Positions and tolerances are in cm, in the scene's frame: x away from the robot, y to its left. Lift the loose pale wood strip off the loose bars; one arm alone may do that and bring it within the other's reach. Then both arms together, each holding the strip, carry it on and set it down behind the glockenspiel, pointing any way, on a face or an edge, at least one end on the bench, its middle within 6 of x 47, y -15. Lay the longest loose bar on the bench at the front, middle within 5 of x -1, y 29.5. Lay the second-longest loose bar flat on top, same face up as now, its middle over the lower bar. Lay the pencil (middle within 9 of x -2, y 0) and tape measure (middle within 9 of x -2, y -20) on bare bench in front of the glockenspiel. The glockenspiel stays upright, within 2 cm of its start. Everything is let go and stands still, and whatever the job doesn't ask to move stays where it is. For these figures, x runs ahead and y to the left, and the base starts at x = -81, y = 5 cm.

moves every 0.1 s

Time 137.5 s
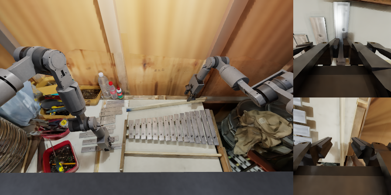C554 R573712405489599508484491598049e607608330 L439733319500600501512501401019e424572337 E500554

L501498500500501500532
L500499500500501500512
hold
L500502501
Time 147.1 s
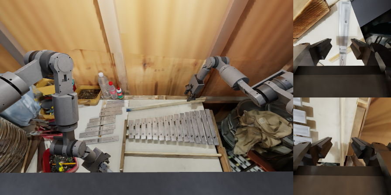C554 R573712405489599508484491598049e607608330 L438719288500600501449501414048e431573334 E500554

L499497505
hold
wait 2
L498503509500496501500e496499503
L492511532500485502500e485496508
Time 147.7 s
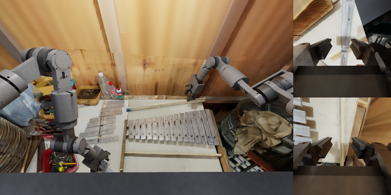C554 R573712405489599508484491598049e607608330 L437720292499600501454500411048e428571336 E500554

L486518559500472503500e472493514
L483519577501465502500e463492517
L485514582501463499500e461491516
L488508572500468497500e466492512
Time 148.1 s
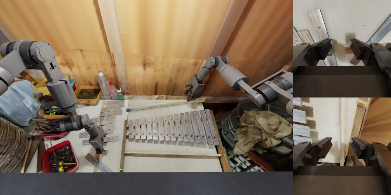C554 R573712405489599508484491598049e607608330 L431727322498600500501500400048e415568341 E500554

L493503548500479497500e477495507
L497500520501492499500e491498503
L499500504
hold
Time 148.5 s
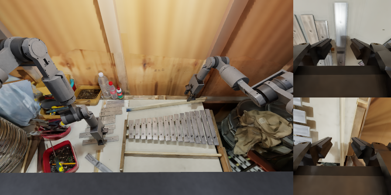C554 R573712405489599508484491598049e607608330 L429727331500600501514501401048e410567343 E500554

hold
hold
L501502500500500500489
L501504500500500500489
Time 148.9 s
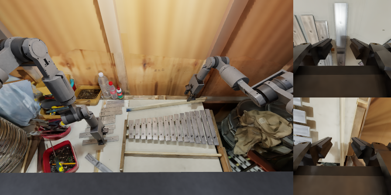C554 R573712405489599508484491598049e607608330 L429727331500600501514501401042e410567343 E500554

L500505500500500500491
L500505500
L500504500
L500504499
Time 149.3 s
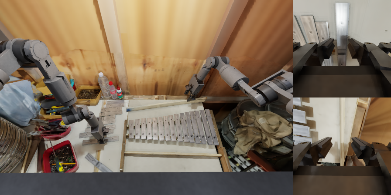C554 R573712405489599508484491598049e607608330 L429729332500600501514501401036e410568342 E500554

L500504499
L500504500
L500503500
L500503500
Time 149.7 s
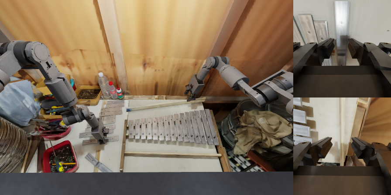C554 R573712405489599508484491598049e607608330 L429730332500600501514501401036e410569342 E500554

L500503500
L500504500
L500504500
L500504500
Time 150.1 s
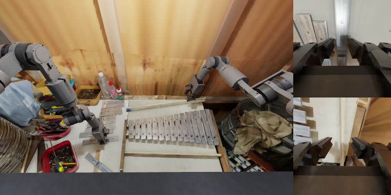C554 R573712405489599508484491598049e607608330 L429732332500600501514501401036e410571342 E500554

L500503499
L500502499
hold
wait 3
L500501500500500500506
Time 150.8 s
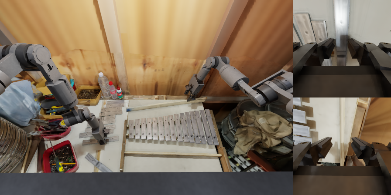C554 R573712405489599508484491598049e607608330 L429732332500600501514501401036e411571341 E500554

L500502499500500500506
L500502499500500500505
L500502499
hold
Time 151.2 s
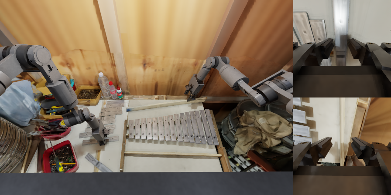C554 R573712405489599508484491598049e607608330 L429733331500600501514501401040e410572341 E500554

L500502500
L500502501
hold
L500502500
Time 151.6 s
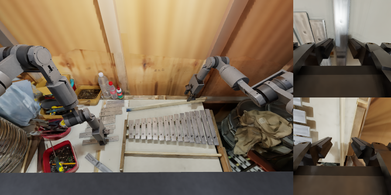C554 R573712405489599508484491598049e607608330 L429733332500600501514501401040e410572341 E500554

L500502500
L500502500
hold
L500502500
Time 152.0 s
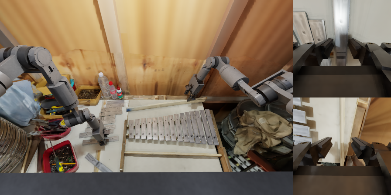C554 R573712405489599508484491598049e607608330 L429734332500600501514501401040e411573341 E500554

hold
L500502500
hold
L500502500
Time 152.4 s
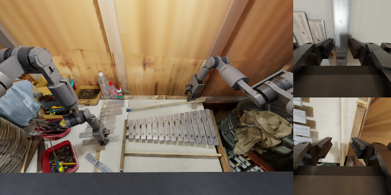C554 R573712405489599508484491598049e607608330 L429735332500600501514501401040e411573341 E500554

L500502500
L500500500
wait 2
L500500501
L500499501
hold
L500498500
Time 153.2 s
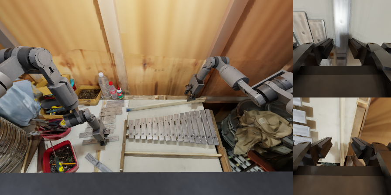C554 R573712405489599508484491598049e607608330 L429735331500600501514501401042e411574341 E500554

L500495500
L500497500500500500460
L500499501500500500460
L500500500500500500468
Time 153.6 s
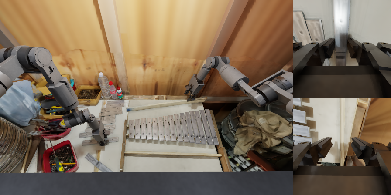C554 R573712405489599508484491598049e607608330 L429734330500600501513501401033e411573341 E500554

L500500500500500500468
L500500500500500500468
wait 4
L500492499
L500485497
L501487493500503500490
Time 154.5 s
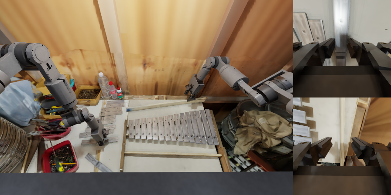C554 R573712405489599508484491598049e607608330 L429730329499600500512501401033e410570342 E500554

L501493489500506500490
L501495487500507500490
L501497492500505500490
L500499491500505500490
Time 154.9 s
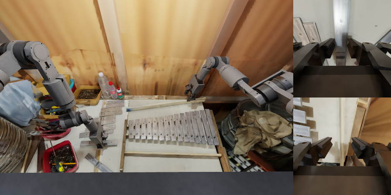C554 R573712405489599508484491598049e607608330 L429728325499600501504501400033e410569342 E500554

L500499488500507500490
L501499485500508500490
L501500488500506500490
L501500488500507500490
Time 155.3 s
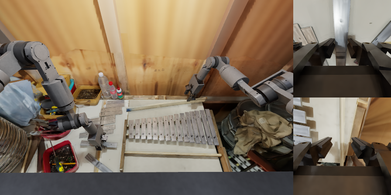C554 R573712405489599508484491598049e607608330 L430727321500600501494501400033e410569342 E500554

L501500486500508500490
L501500485500508500490
L501500488500507500490
L500500488500507500490
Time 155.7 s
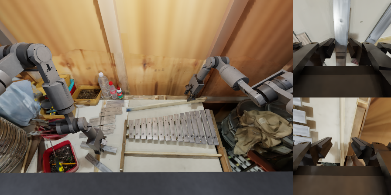C554 R573712405489599508484491598049e607608330 L431727316500600502483502401033e412571341 E500554

L500501487500508500490
L501501485500508500490
L501500487500507500490
L501500487500506500490
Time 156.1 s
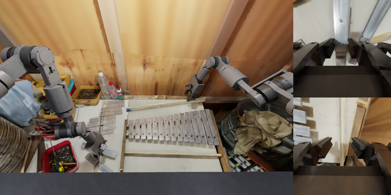C554 R573712405489599508484491598049e607608330 L431727310500600502473502404033e414572340 E500554

L501501486500506500490
L502501485499507500490
L502500488499506500490
L502500488500506500490
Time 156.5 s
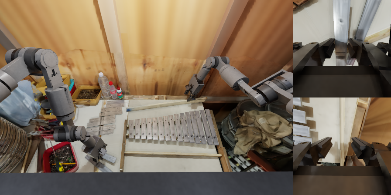C554 R573712405489599508484491598049e607608330 L432727305500600501464501407033e417574339 E500554

L502501487500506500490
L502501485500506500490
L502501488500506500490
L502501488500505500490
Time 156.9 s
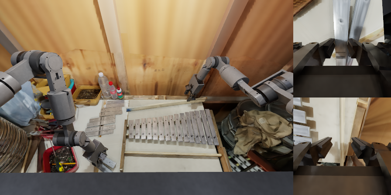C554 R573712405489599508484491598049e607608330 L433728299500600501456501410033e420576337 E500554

L503500487500504500490
L504501485500504500490
L503501489
L503501489500502500490
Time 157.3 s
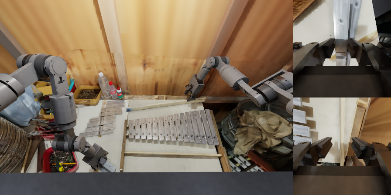C554 R573712405489599508484491598049e607608330 L434728294500600501452501412033e423578336 E500554

L505501488
L506501486500502500490
L504501490
L504502490500502500490
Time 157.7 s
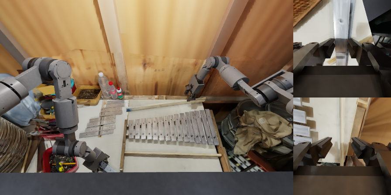C554 R573712405489599508484491598049e607608330 L436728290500600502450501414033e427580333 E500554

L505503488500503500490
L505503486
L503502491
L502506496
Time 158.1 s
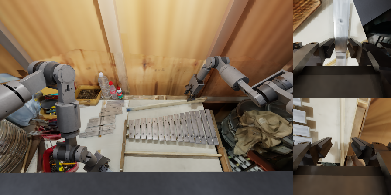C554 R573712405489599508484491598049e607608330 L437730286500600501448501415033e430582331 E500554

L501511498
L500509498
L500505498
L500503499500501500518
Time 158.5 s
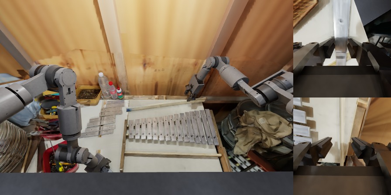C554 R573712405489599508484491598049e607608330 L438732285500600501448501415033e430584330 E500554

L500501500500501500518
L500500500500500500517
L500500500500500500508
hold
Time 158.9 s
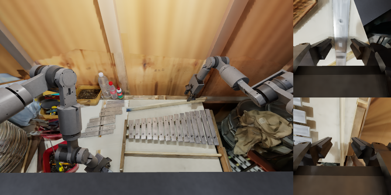C554 R573712405489599508484491598049e607608330 L438732285500600501448501415048e429584330 E500554

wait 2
L496489502
L491477504
L485465508e482475519
L480458509
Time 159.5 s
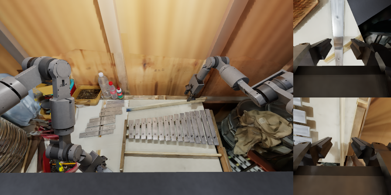C554 R574713405490599507484491598049e606606330 L432722285500600500447500415048e426577334 E500554

L476468508499495497500
R499497501 L474476507499492494500
L477485504499494495500e535478487
R500502499 L484491501500498496500e557488475
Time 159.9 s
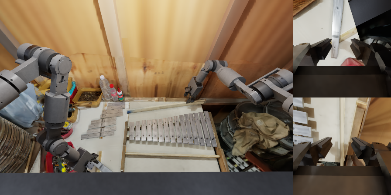C554 R574717406490599507484491598049e602604331 L422719287506600498459501409048e430573335 E500554

R501507499 L487495502500500497500
R501507500 L488495502500500497500e507502494
R500504500 L489496501500498498500
L488496500499496498500
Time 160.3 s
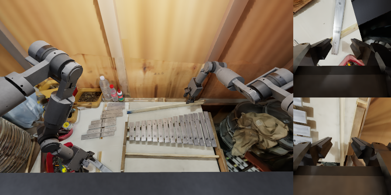C554 R574719406490599507484491598049e601603332 L418719290510599499461503408048e438574330 E500554

R501503500 L487497501499497497500
R501503500 L486496501499497497500e490506504
L486496500499496497500e479504510
L489497501499496498500
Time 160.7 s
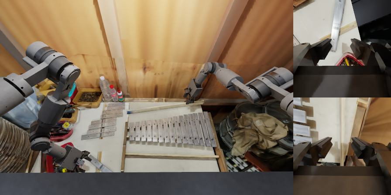C553 R574719404490599507484491598049e600602331 L414717288515599498466503406048e435576330 E500554

L489497501500496498496
L487496501500496497500
L485496500499496497500
L486496501499495497500
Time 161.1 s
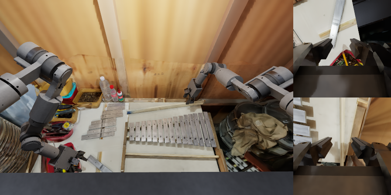C553 R575720405490599507484491598049e599601331 L409717289519598498472504404045e426579333 E500554

L489497501499496498500e484503506
L488497501499497498500e485503505
L487497501499496497500
L486496501499495497500
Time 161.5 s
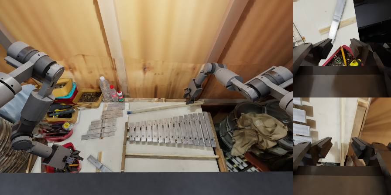C553 R575720405490599507484491598049e599601331 L404715289523597498478503403045e418580336 E500554

L486496501499496498500
L488497501499497498500
L489497501499496498500
L487496501499495497500
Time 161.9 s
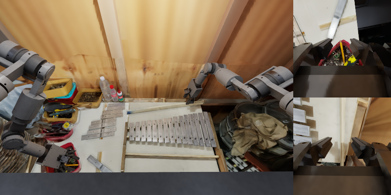C553 R575720405490599507484491598049e599601331 L399714289527596498483502401045e409581338 E500554

L486496501499496497500
L487497501499496498500
L489497501500496498500
L494498501
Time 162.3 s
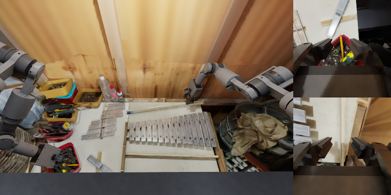C553 R575720405490599507484491598049e599601331 L394713290530595499489502401045e400581340 E500554

L494498500499498499500
L492498501499498498500
L491498501500498498500
L493498500500498498500
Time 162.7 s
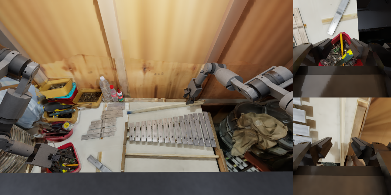C553 R575720405490599507484491598049e599601331 L391712290532595499492502400045e395582340 E500554

L494498500499498499500
L494498500499498499500
L494498501500498499500
L495498501500498499500
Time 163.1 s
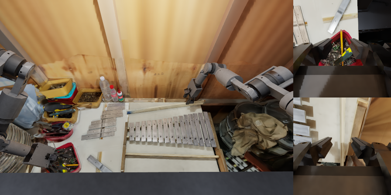C553 R575720405490599507484491598049e599601331 L389712290534594499495501400045e391582340 E500554

L496499500
L496499500500499499500
L496499500
L498500500499499499500
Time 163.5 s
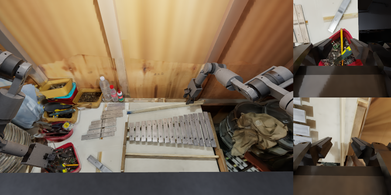C553 R575720405490599507484491598049e599601331 L387712291535594500496501400045e388582340 E500554

L499502500
L500503500
L500503500
L500503500500499500500
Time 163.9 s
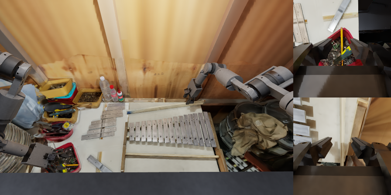C553 R575720405490599507484491598049e599601331 L387713291536593499497501400045e388583339 E500554

L500503500
L500503499
L500503499
L499503499
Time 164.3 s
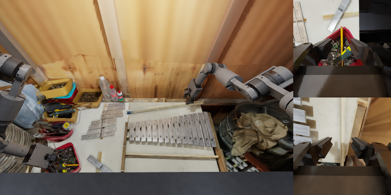C553 R575720405490599507484491598049e599601331 L387714291536593500497501400045e388584339 E500554

hold
hold
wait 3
L503505500500499499484
L505511500500499499484
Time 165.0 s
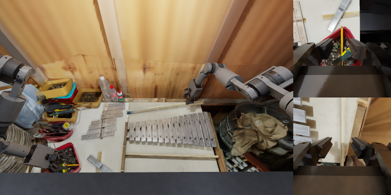C553 R575720405490599507484491598049e599601331 L387716291536593500498501400033e388585338 E500554

L504511499500499500489
L504510498500500500496
L505512499
L503508499
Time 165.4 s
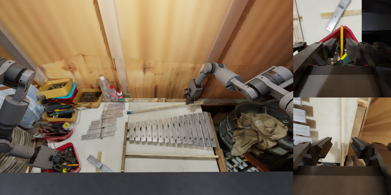C553 R575720405490599507484491598049e599601331 L389721290536593500499501400023e389589337 E500554

L503507499
L504509500
L504510500
L504510499e497503498
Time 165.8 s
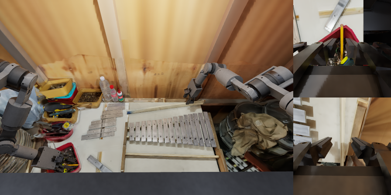C553 R575720405490599507484491598049e599601331 L391725290536593500498501400023e390591336 E500554

L502506499500500500478e496500499
L500501500500499500478
L500499500500500500487
L500500501500500500494
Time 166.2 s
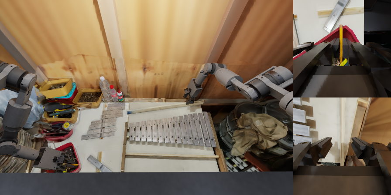C553 R575720405490599507484491598049e599601331 L391726290536593500499501400006e389591335 E500554

L500500501500500500494
L500499500500500500494
L503496500500500498494
L507494500500500496494
L509493500500500494494
L509492500500500493494
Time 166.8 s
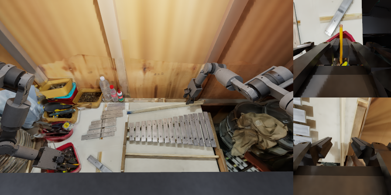C553 R575720405490599507484491598049e599601331 L394724290542591500498501400006e386591335 E500554

L511493499500500495494
L513494499500500497494e493494502
L511495501500500497494e493494502
L511496501
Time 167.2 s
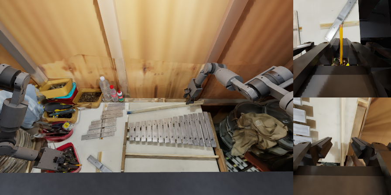C553 R575720405490599507484491598049e599601331 L398722289547588500499500400006e384590335 E500554

L513497500
L511497500500500499494
L512497501500500498494e498496501
L513496500e499496502
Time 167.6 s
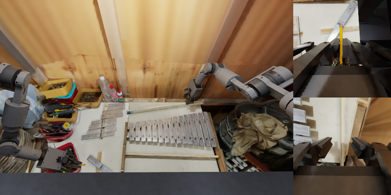C553 R575720405490599507484491598049e599601331 L404721289548587499499500400006e385590336 E500554

L511497500500500499494
L511497501500500498494
L513496500
L512497500
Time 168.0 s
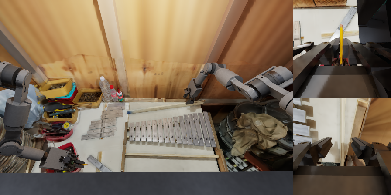C553 R575720405490599507484491598049e599601331 L408719289550587500499500400006e386588337 E500554

L514490501
L517483502
L516486506
L513492509500500503494
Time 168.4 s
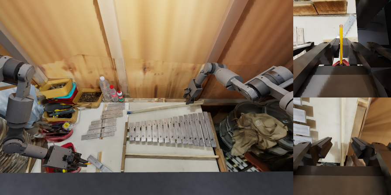C553 R575720405490599507484491598049e599601331 L414715290549587499499500400006e391583339 E500554

L511495509500500505494
L512495508500500504494e516484505
L512495508500500504494e514485504
L512495508500500504494
